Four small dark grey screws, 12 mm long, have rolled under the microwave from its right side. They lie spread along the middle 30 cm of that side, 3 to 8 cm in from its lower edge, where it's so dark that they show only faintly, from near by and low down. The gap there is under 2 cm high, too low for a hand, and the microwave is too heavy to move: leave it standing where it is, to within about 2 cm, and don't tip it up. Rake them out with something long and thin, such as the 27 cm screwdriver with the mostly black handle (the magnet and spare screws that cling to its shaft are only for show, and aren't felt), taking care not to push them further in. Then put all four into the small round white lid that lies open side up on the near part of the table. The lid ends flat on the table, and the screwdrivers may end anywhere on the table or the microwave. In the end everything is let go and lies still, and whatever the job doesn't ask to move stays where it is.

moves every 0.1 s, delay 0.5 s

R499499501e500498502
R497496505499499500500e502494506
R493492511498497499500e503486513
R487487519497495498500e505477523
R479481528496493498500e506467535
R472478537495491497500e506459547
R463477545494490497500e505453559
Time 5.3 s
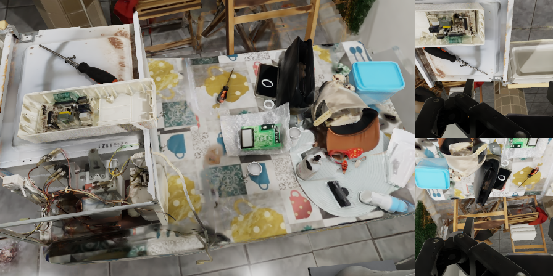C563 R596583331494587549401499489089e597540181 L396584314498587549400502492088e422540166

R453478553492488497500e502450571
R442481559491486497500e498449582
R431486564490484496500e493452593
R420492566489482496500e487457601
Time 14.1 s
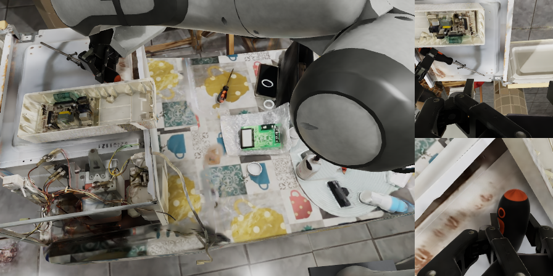C563 R444644364477596486450476417036e545552294 L396584314498587549400502492088e422540166

R532499514504481503490
R532499514504480503490
R533498514505478503490
R527496511504480503490
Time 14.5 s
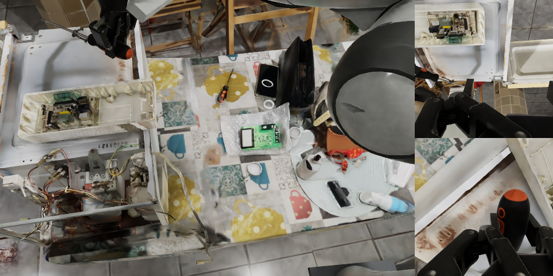C563 R455629370479597487456479413036e551546293 L396584314498587549400502492088e422540166

R529496513505479504490
R531495514505478504490
R526496513505480504490
R529496514505480504490
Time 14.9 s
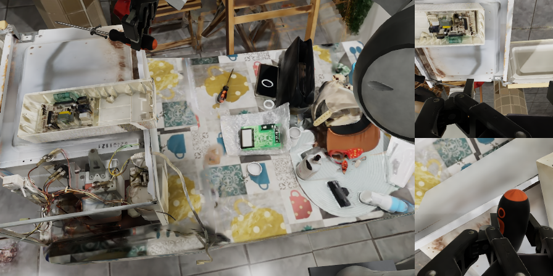C563 R467630376481597487472482406036e556543294 L396584314498587549400502492088e422540166

R530496515505478504490
R525496514505481504490
R527495515505480504490
R529495517505478504490
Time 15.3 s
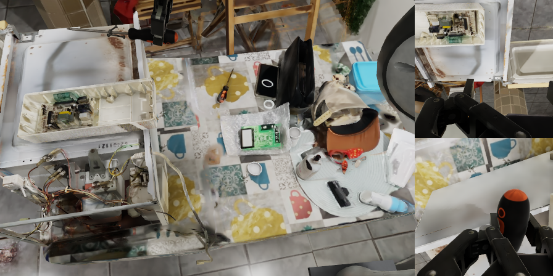C563 R479630381483598488491486401036e561540295 L396584314498587549400502492088e422540166

R524495515505480504490
R527495516505480504490
R529496517506479504490
R525495515505481504490
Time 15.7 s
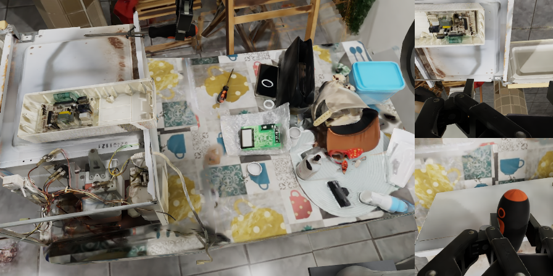C563 R490630385484598488510490401036e565539295 L396584314498587549400502492088e422540166

R527496517505480504490
R528496519506478504490
R524497517506480504490
R523506518506479504490
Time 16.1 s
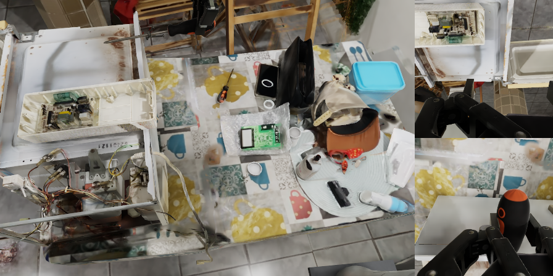C563 R501630390486598489528494404036e569537296 L396584314498587549400502492088e422540166

R521514520506478504490
R515516519506481504490
R504527520506483505490
R494537520506485505490
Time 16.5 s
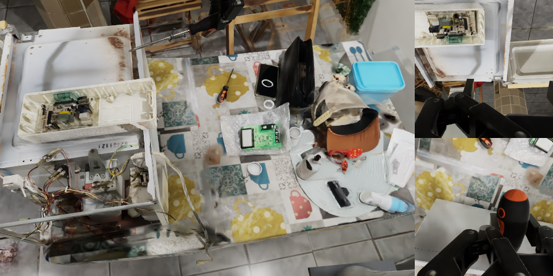C563 R512630395487599490545497411036e573537296 L396584314498587549400502492088e422540166

R488546520506486505490
R485538518505489505490
R482539517504491505490
R479539517504492505490
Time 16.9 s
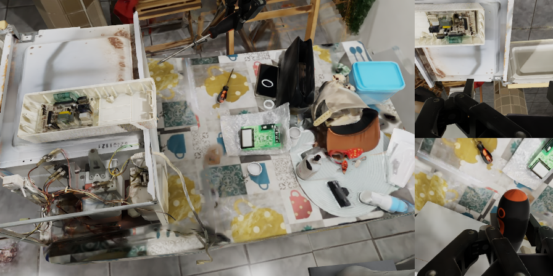C563 R522633398489599491561499421036e577537298 L396584314498587549400502492088e422540166

R477542517505492505490
R478535517505494505490
R477538516504494505490
R476540517504493505490
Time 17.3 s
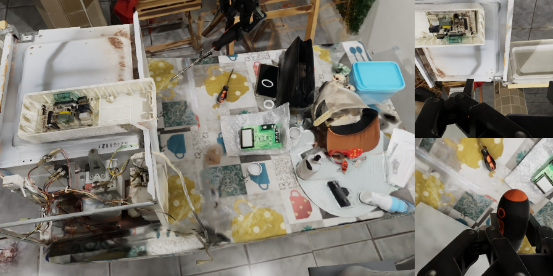C563 R523645400490599492570501428036e577541301 L396584314498587549400502492088e422540166

R475544518504493505490
R476536519504494505490
R475538520504494505490
R475540521505494505490
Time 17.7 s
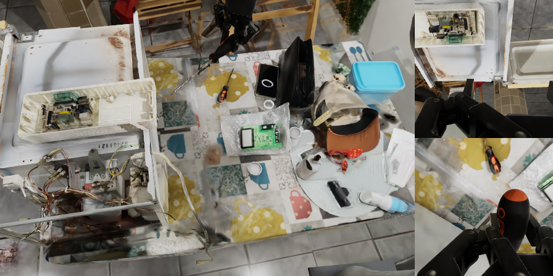C563 R521656401490599492574502432036e576545305 L396584314498587549400502492088e422540166

R474544521505494505490
R476537520505495505490
R476540520504494505490
R476542521504494505490
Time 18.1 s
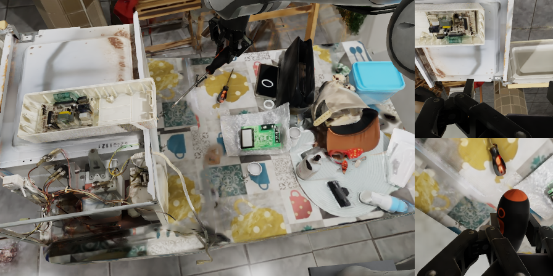C563 R519668400490599492577503436036e574551309 L396584314498587549400502492088e422540166

R475546521505494505490
R477539521505495504490
R478542518504496504490
R478543516504496504490
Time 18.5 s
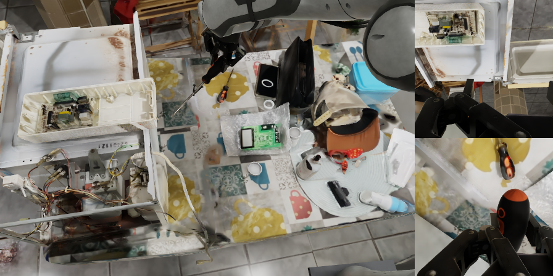C563 R516679401490599493580504440036e572558312 L396584314498587549400502492088e422540166

R478548514504496504490
R480540514505497504490
R482540512505498504490
R483537511504499504490
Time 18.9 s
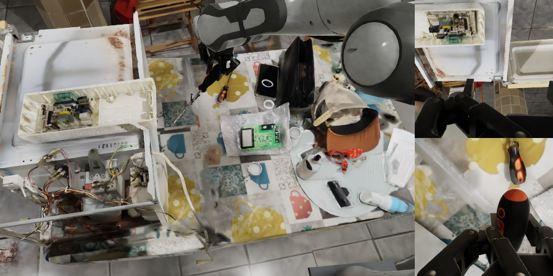C563 R513691402489599493583505444036e570567315 L396584314498587549400502492088e422540166

R484534510504499503490
R485531511504499503490
R485527511504499503490
R487520512504500503490
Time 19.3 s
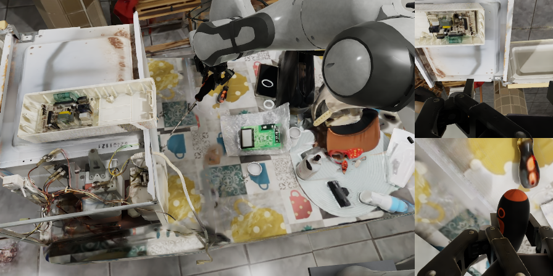C563 R510702401489599493584506447036e568575317 L396584314498587549400502492088e422540166

R488517513504500503490
R489515513504500503490
R489515512504500503490
R488516512504500503490
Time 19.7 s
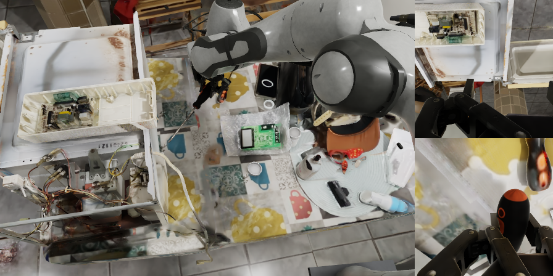C563 R508711399489599493585506447036e566581318 L396584314498587549400502492088e422540166

R488516511504500503490
R488516511504500503490
R489514511504500503490
R490511512504500503490
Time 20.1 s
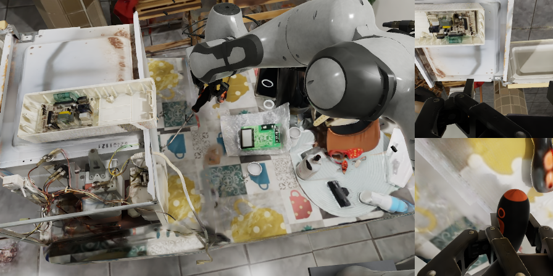C563 R507714398489599493585506447036e565584318 L396584314498587549400502492088e422540166

R491509513504500503490
R491507514504500503490
R491506513504500503490
R491506513504500503490
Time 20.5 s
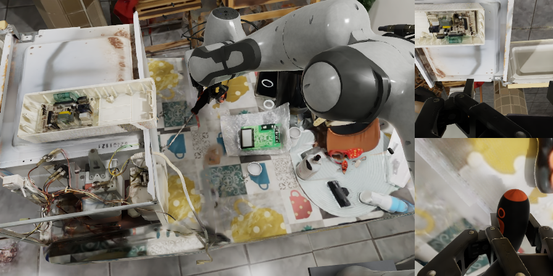C563 R506717398488599493585506448036e565586318 L396584314498587549400502492088e422540166

R492506510503500502490
R494505507
R496503505
R498500503
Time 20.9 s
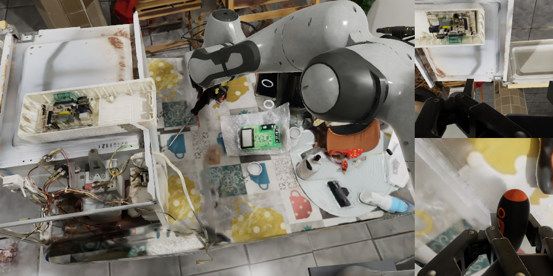C563 R506718398488599493585507448036e565587318 L396584314498587549400502492088e422540166

hold
R501498500
R501498498
R501499497
